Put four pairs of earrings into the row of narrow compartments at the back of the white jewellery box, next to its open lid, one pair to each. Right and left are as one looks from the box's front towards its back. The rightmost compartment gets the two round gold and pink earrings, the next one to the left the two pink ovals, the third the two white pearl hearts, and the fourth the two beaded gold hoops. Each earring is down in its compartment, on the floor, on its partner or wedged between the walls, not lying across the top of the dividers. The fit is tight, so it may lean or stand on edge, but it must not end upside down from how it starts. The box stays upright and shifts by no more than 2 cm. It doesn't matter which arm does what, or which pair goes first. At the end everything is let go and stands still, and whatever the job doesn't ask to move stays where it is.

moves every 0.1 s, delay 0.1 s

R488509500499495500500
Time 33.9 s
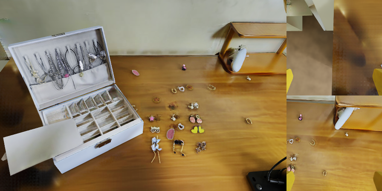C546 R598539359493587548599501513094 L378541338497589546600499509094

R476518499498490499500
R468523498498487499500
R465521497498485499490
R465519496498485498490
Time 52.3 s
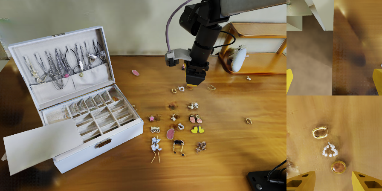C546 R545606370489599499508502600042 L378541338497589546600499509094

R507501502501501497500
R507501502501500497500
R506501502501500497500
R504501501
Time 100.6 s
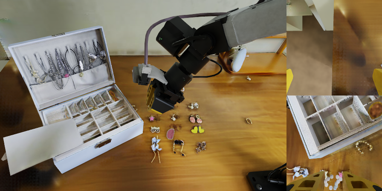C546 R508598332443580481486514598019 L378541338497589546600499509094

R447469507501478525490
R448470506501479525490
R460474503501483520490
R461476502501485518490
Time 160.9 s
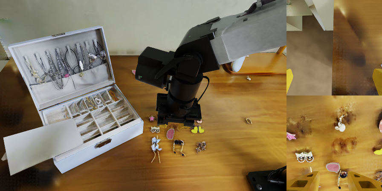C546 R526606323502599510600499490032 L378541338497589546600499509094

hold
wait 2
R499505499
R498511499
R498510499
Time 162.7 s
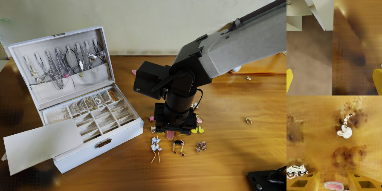C546 R526614323503600510600498491032 L378541338497589546600499509094

R500502499
R499502498
R499502499
R499502499
R499502499500500501468
R499502498500500501468
R501502498499500500481
R501502498499500500481
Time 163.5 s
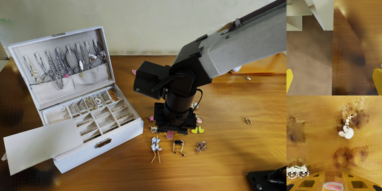C546 R526614323502599510600499491020 L378541338497589546600499509094

R501502498499500500481
R501502498
R501502498
R501502498
R501502498
R501502498
R501502498
R501502498
R501502498
R499489498497495502490
R497476497494489505490
R492468498492483509490
R483461501492479514490
R476458505493477518490
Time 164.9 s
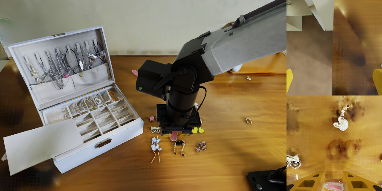C546 R527612321502600504600497501020 L378541338497589546600499509094

R476460504493475519490
R476464503494475519490
R476465503495475520490
R476466503496475520490
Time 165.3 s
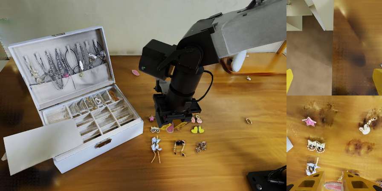C546 R523605322491599496597510523020 L378541338497589546600499509094

R476466503497475521490
R475466503498474522490
R476467503499474522490
R474467504500475523490
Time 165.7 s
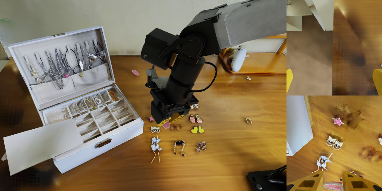C546 R519601323480597488587523544020 L378541338497589546600499509094

R474467505501475524490
R473468506502476525490
R473469506503476525490
R473471506504476525490
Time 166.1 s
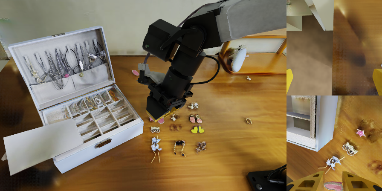C546 R514598323468593481570536561020 L378541338497589546600499509094

R474472506504476525490
R475474506505477524490
R475476506505477524490
R475478505505477523490
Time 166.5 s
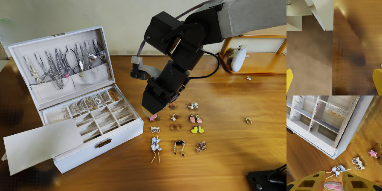C546 R508594325456587477547544576020 L378541338497589546600499509094

R476479506506477523490
R476478506507478524490
R476478507507478525490
R476478507507478524490
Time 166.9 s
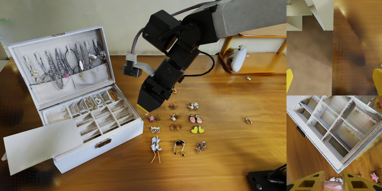C546 R503593326447580472522545586020 L378541338497589546600499509094

R476479507507478524490
R476479507508479525490
R476478507509480526490
R477479507509480525490
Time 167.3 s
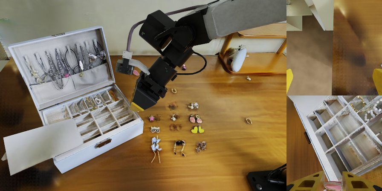C546 R497592327440572466497540592020 L378541338497589546600499509094

R477479508509480525490
R477480509510480526490
R477480510510481526490
R477480510510481526490
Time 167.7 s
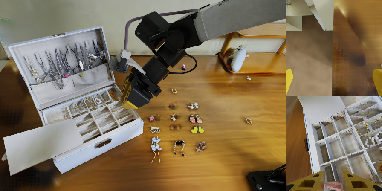C546 R492591329434564461473528592020 L378541338497589546600499509094

R476481511510482526490
R474483514510483525490
R475485515509485523490
R481484512506489519490
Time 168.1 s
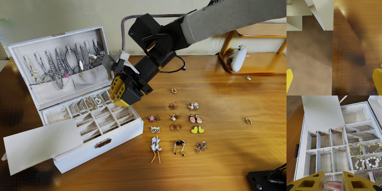C546 R485592332429555456455512588020 L378541338497589546600499509094

R486486513503493514490
R489487514501496510490
R489488516500498508490
R492490514500498507490
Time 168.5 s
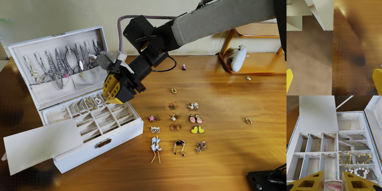C546 R480593335428551454449504586020 L378541338497589546600499509094

R494488510499498507490
R496489508499498507490
R497491507498499506490
R497493507499499506490
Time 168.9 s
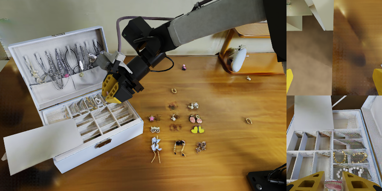C546 R479594337427551454448503586020 L378541338497589546600499509094

R497494507499499506490
R498493506498499505490
R499493505498499505490
R499491505498499505490
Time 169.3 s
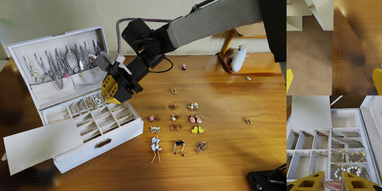C546 R479595338427551454448502586020 L378541338497589546600499509094

R499490505498499505490
R500490505498499505490
R500490504498499505490
R499491503498499505490
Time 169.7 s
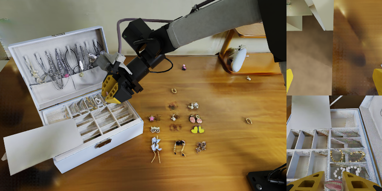C546 R479595338426550454448502586020 L378541338497589546600499509094

R498493502499499503490
R498495500
R499496501
R500498501
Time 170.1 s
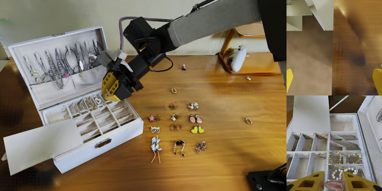C546 R479594339425547453448502585020 L378541338497589546600499509094

hold
hold
hold
hold
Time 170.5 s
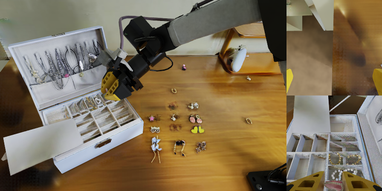C546 R479593339425547453447502585020 L378541338497589546600499509094

R502504504
R503507507
R503507506
R502509503
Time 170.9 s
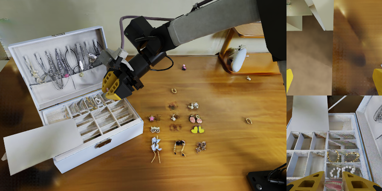C546 R479594340425547453448502585020 L378541338497589546600499509094

R500508500
R500510498
R500511499
R500512498
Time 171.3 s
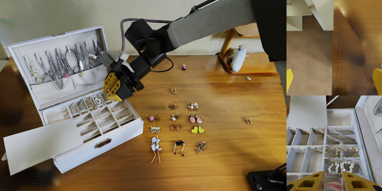C546 R479596341425547453448502585020 L378541338497589546600499509094

R501512497
R502510497
R503509496
R503508496
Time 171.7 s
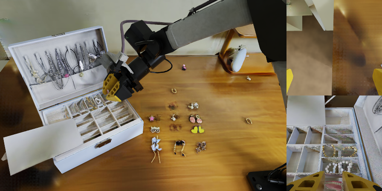C546 R479597342425547454448500585020 L378541338497589546600499509094

R503508496
R503508496
R503508496
R502506496
R501503498
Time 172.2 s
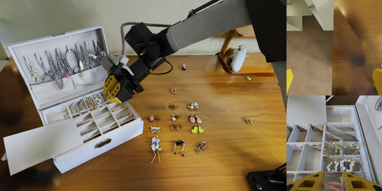C546 R479599341425547453448501585020 L378541338497589546600499509094

hold
hold
hold
R500500499500499500514
R500500499500499500508
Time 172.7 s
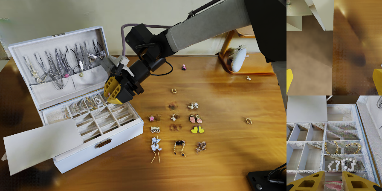C546 R480599341425547453448502585020 L378541338497589546600499509094

R500500499500500500505
hold
hold
hold
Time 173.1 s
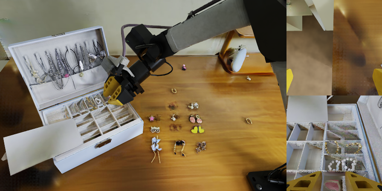C546 R480599341425547453447502585027 L378541338497589546600499509094

hold
R500492500
R500484501
R508473507500505495500
R516463515501510492500
R519458524504515488500
R520458529506518486500
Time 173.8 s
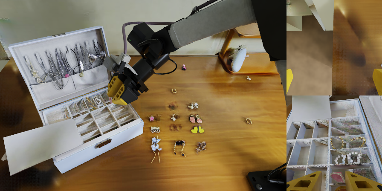C546 R484597340428551453451511587026 L378541338497589546600499509094

R516464533508519485507
R516469535508519484507
R515475537508520483507
R515477539508520483500
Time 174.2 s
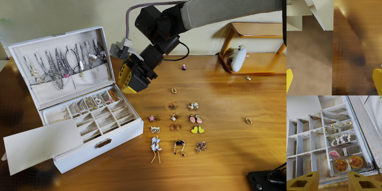C546 R491592346433565464468520593034 L378541338497589546600499509094

R514479540509520482506
R513481542509520482500
R512488543509520481506
R512498543508520480500
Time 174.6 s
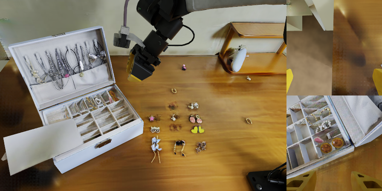C546 R495588355442578477488520597041 L378541338497589546600499509094

R513508543508521478500
R513512543508521478500
R512512546509521478500
R511512547510520479500
